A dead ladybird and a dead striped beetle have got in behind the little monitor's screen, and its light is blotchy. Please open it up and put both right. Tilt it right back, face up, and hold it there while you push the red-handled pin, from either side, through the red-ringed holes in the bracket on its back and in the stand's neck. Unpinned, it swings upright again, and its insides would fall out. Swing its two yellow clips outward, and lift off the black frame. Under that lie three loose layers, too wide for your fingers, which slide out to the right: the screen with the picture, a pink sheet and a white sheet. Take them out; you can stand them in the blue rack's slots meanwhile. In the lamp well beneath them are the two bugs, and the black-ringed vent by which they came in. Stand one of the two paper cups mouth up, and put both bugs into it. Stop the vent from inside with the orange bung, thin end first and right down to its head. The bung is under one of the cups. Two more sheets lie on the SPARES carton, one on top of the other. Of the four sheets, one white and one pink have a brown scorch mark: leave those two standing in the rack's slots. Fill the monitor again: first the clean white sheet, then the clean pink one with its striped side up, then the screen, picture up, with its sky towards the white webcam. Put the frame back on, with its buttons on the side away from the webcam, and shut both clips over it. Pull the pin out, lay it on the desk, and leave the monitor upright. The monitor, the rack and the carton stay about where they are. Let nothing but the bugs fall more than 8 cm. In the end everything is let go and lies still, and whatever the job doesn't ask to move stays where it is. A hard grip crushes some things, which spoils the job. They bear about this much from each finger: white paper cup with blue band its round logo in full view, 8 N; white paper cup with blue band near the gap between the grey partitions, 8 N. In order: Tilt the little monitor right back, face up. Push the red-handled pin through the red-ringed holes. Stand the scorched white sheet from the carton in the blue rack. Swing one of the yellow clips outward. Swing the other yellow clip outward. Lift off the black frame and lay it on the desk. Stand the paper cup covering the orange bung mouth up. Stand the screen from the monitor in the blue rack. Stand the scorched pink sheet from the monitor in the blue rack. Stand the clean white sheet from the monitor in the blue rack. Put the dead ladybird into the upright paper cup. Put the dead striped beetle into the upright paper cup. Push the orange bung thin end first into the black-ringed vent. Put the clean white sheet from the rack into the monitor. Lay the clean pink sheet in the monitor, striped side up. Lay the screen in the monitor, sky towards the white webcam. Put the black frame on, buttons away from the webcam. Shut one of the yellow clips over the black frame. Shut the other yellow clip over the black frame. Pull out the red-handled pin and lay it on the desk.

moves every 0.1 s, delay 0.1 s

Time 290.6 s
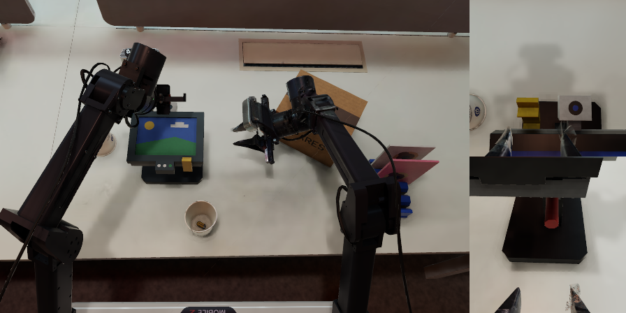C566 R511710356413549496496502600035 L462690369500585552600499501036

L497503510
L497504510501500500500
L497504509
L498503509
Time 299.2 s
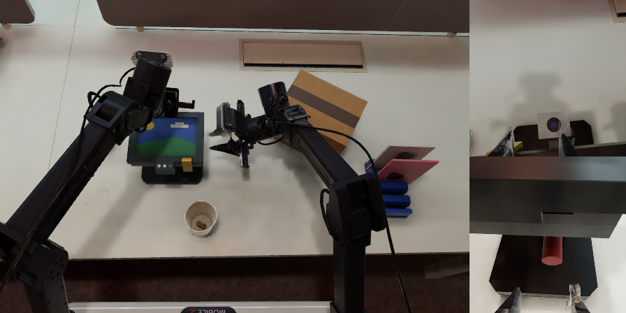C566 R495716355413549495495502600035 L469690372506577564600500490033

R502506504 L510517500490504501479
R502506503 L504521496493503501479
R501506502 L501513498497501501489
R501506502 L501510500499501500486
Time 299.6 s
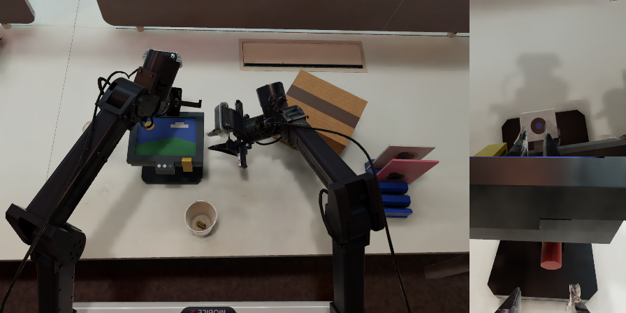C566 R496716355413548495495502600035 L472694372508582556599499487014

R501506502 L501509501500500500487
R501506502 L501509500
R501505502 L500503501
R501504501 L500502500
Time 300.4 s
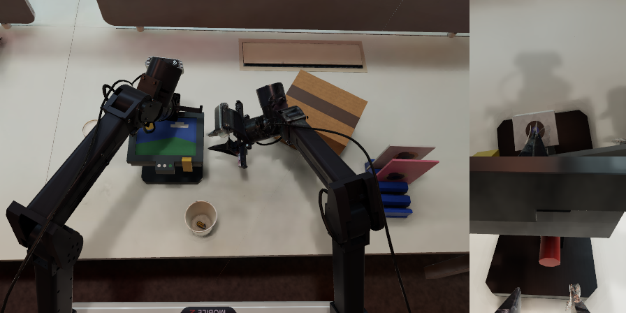C566 R496717356413549496496502600035 L472700372508582556599499487000

L499502499
L499502499
L499502499
L499501499
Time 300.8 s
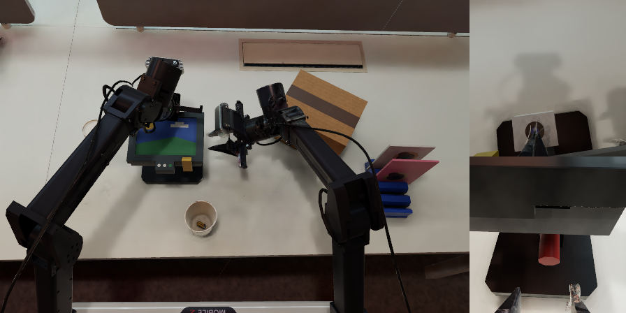C566 R496717356413549496496502600035 L472700372508582556599499487000

L499501498
L499502498
L499501499
L500501498
L499501498
L499502498
L499502499
R490500500 L500500499
R480499500 L500500499
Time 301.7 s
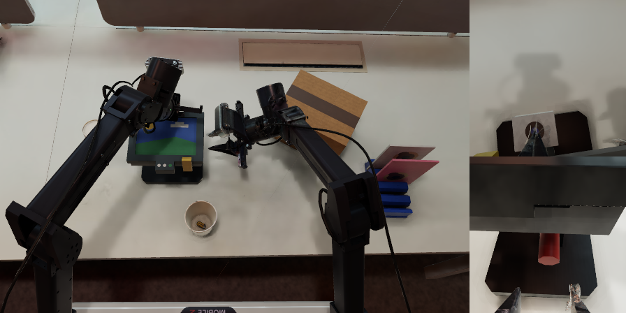C566 R496717356413550496497502600035 L472700372508582556599499487000

R475499500
R476499499
R480500501
R482500501
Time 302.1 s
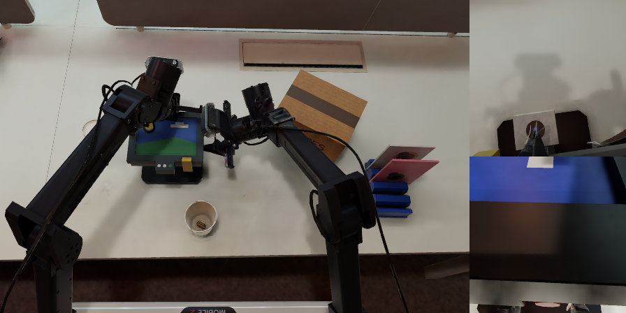C566 R488717356413550495496502600035 L472699372508582556599499487000

R489499501
R494499499
hold
hold
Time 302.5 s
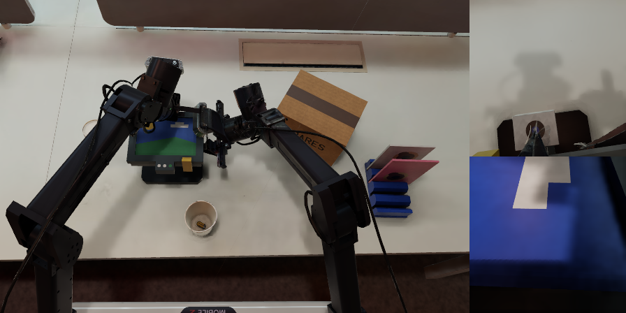C566 R484717356413550496496502600035 L472700372508582556599499487000

R500500500500499500465
R500500500500499500465
R500500499500499500479
R500500499501500500485
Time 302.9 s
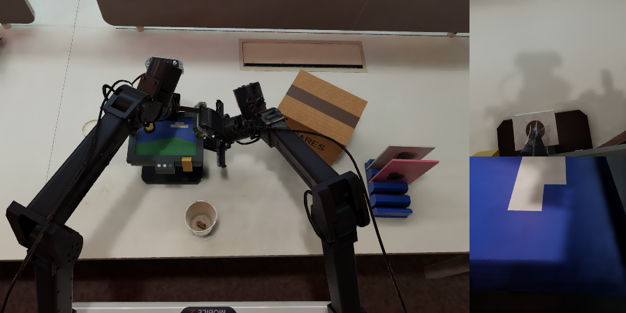C566 R484717356413550495496502600016 L472700372508583556599499487000

R499500499501500500485
R500500499500500500485
R505500500
R510500500
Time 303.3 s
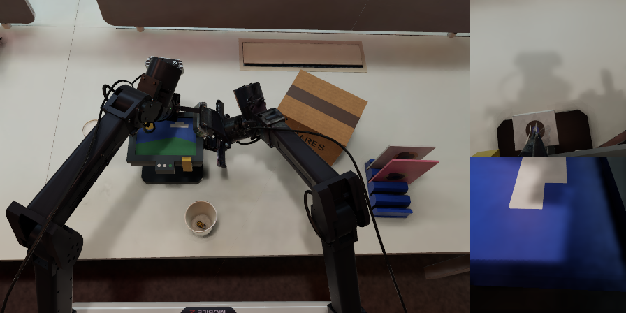C566 R484717356413549495496502600016 L472700372508583556599500487000

R515500498
R522500498
R524500498
R520499498
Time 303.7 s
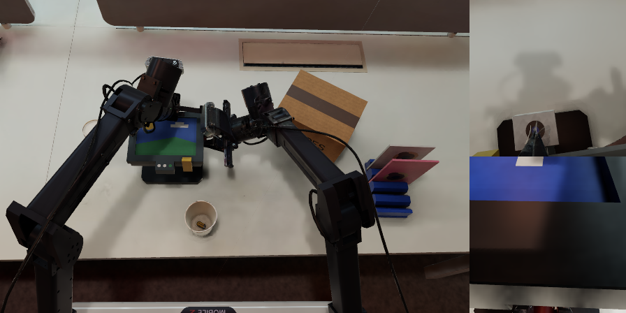C566 R489718356413549496496502600016 L472700372508583556599499487000

R517499498
R511498498
R508498497
R507497497
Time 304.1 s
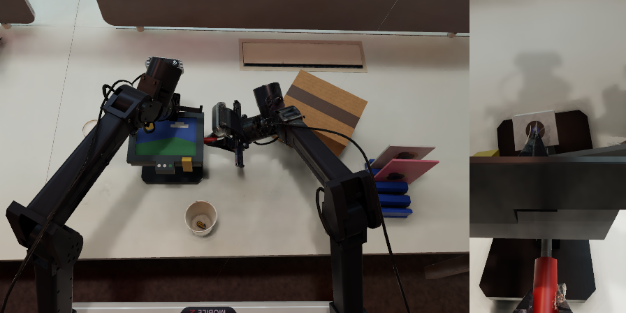C566 R495718357413550496497503600016 L472700372508583556599499487000

R508496497
R508495497
R508495497
R507494496
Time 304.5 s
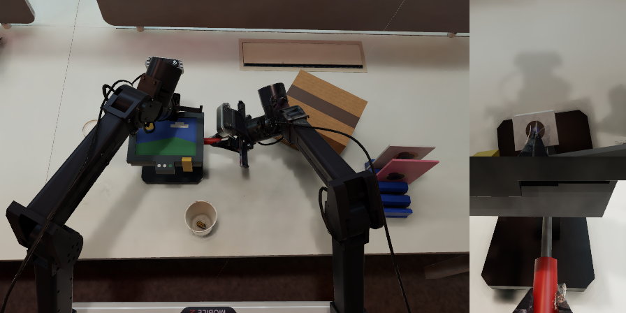C566 R498719357414551496497503600016 L472700372508583556599499487000

R504494496
R501493496
R499493496
R498493496
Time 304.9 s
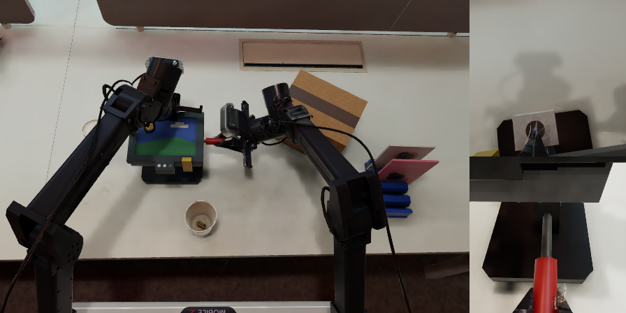C566 R500719357414551496497503600016 L472700372508583556599499487000

R498493496
R499493497
R499493497
R498493496
R498493496
R498493497
R498493497
R498493497
R498493497
R498493497
R511494488500502501490 L499496497502500500500
R523495480500506500490 L499492494
R526494481501508500490 L498490493502500500500
R525498485502510500490 L499486490503500500500
R524503484501512499490 L499483488505500499500
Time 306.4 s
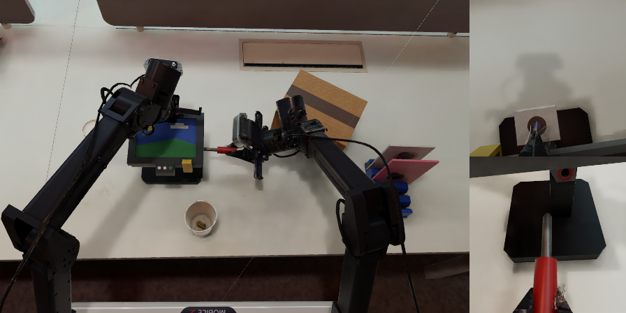C566 R509719349415552504507503600016 L472698370507582557599501487000

R522509485500517498490 L500482487506500499500
R520511488501520499490 L501482487507500498500
R518513492502521499490 L500484487506500498500
R516513494502521499490 L501485487506500498500
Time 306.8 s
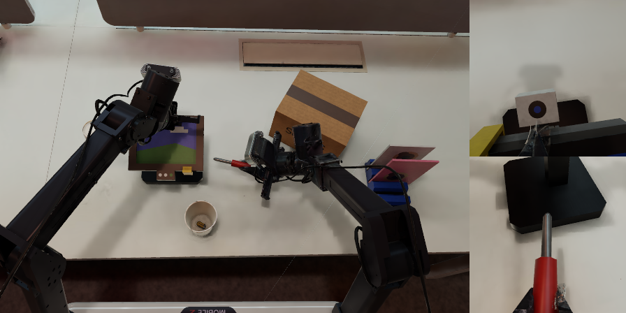C566 R517725342420555523530504595016 L472693364508578562599501486000

R514515495502520499490 L500487486507499498500
R513517495501520499490 L501489485507499498500
R509516497502515500490 L501490485506500498500
R505515500502511500490 L500491485506500498500
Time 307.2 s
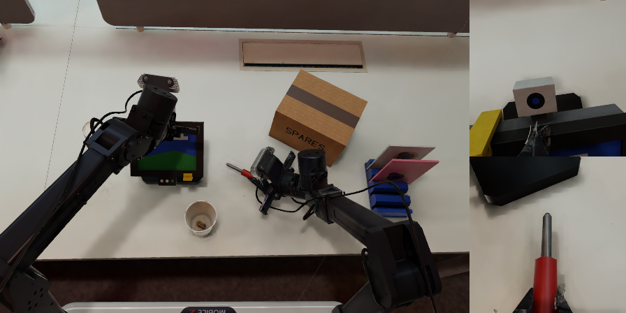C566 R523733339429557541552503586016 L472691357509574566599501485000

R502512502502505501490 L500493485506499498500
R500512502 L501494485507499498500
R499506501 L501496485507499498500
L500497485506499498500
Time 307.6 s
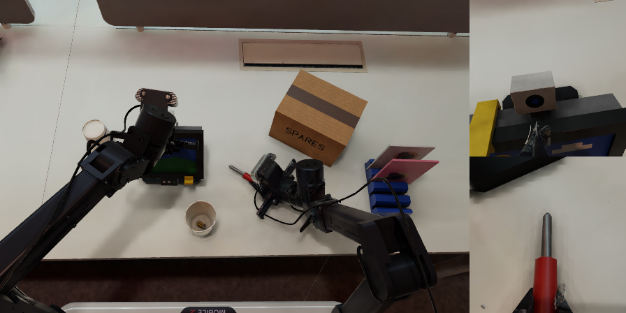C566 R523738339431557544555503583016 L472691350510570571599501485000

L500498486506499498500
L500500487506499498500
R499500500501500500521 L501500489506499498500
R499500500501500500521 L501500489505499498500
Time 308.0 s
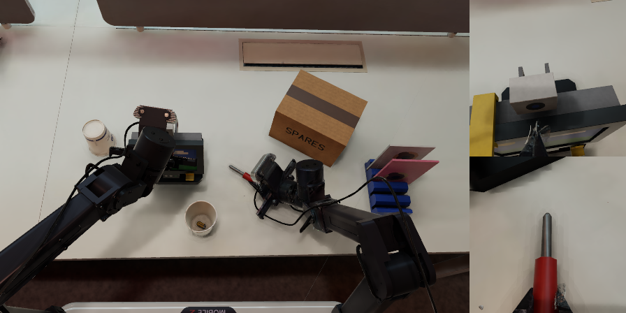C566 R523738340431556545555502583018 L472692345510567574599501486000

R500500500501500500516 L499496488504500498514
L497494486503500499506
R506488495 L493488484502499499517
R510477493 L490487483501499499514
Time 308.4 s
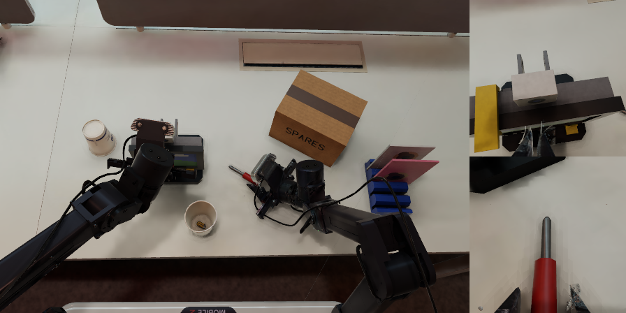C566 R524736339431556545556502583035 L471691339511564576599501485012

R510473492 L488489485500499500509
R506486493 L492495491
R504489493 L493496492500500500520
R505489494 L493495491500500500520
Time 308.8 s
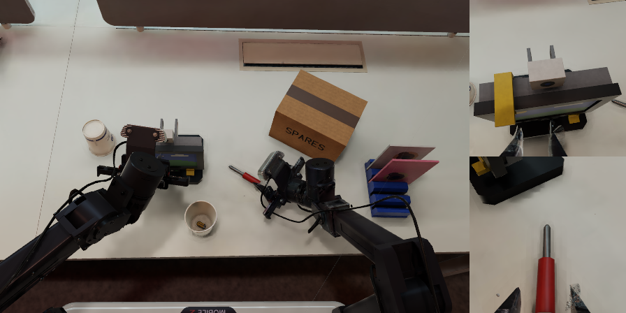C566 R527729337431556546556502583035 L468688334511564576599501486030

R505486495 L494493491500500500510
R504489496 L496495493
R503491496 L496495495
R503492497 L496494496
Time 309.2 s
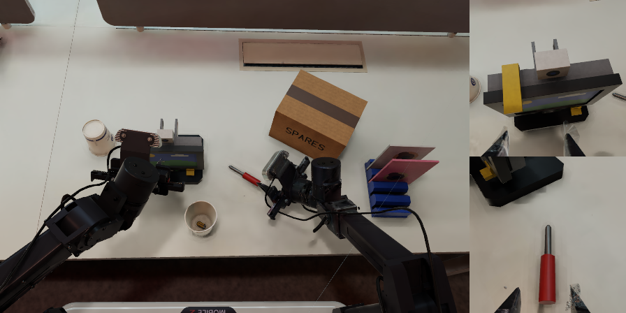C566 R528725336431556546556502583035 L466687331511564576599501485040

R502492497 L496494496
R502491497 L496494496
R502491497 L496494496
R501494498 L497496498
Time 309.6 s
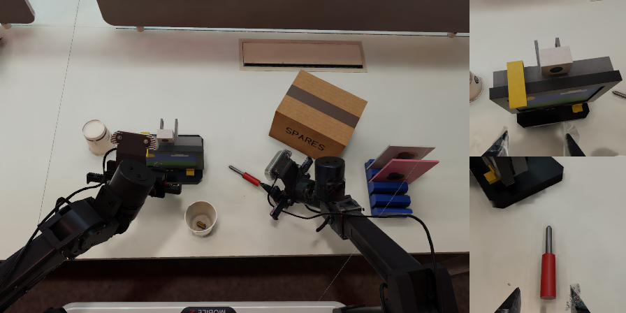C566 R530722335431556546556502583035 L465685330511564576599501485040

R500497498 L499497499
L500497500
L500497500
L499497500
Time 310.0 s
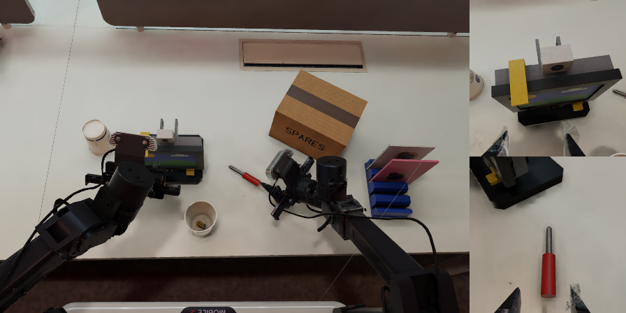C566 R530721335431556545556502583035 L465685329511564576599501485040

L499497501
L499497501
L500497500
L500497500
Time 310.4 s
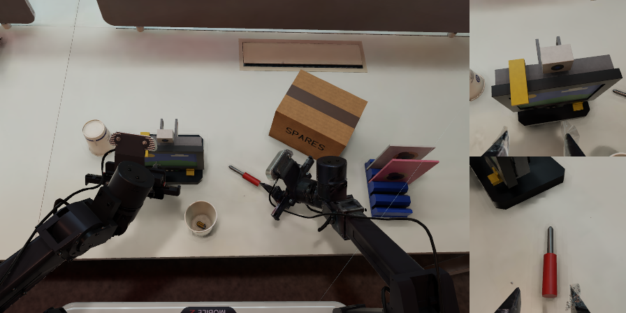C566 R530721335430556545555502583035 L465685329511564576599501485040

L500497500
L500497501
L499497501
L499497501
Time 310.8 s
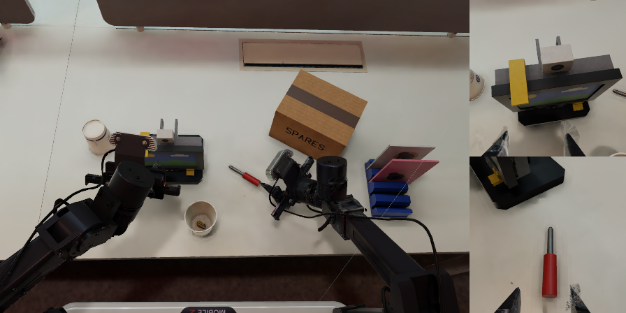C566 R530721335430556545555502583035 L465685329511564576599501485040

L500497500
L500497500
L500497500
L500497500
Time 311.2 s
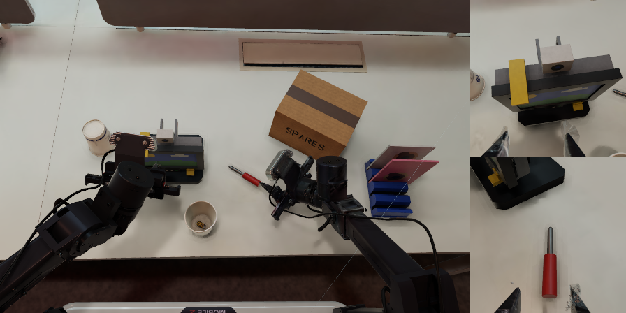C566 R530721335430556545555502583035 L465685329511564576599501485040

L500497501
L499497501
L499497501
L500497500
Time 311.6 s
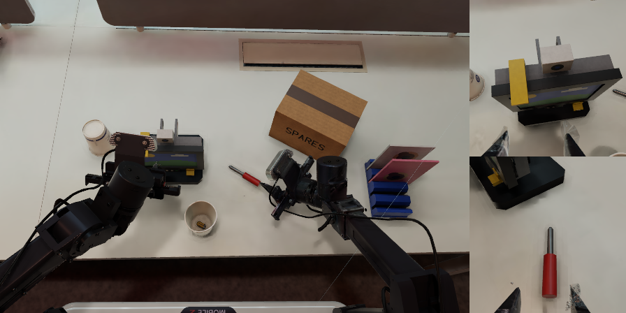C566 R530721335430556545555502583035 L465685329511564576599501485040

L500497500
L500497500
L500497501
done
